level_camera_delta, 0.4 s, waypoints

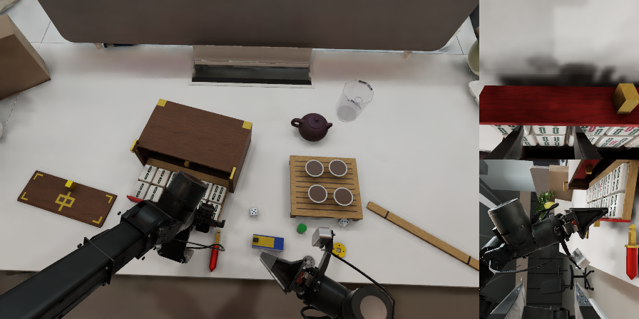R 52 600 82, -85 7 52, 9 100 1, 43. L -103 699 211, 12 91 39, -96 0 30, 41. Camera 750, 0 90 44, 100 0 0

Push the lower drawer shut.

R503508504513487485501 L498466495499485492499
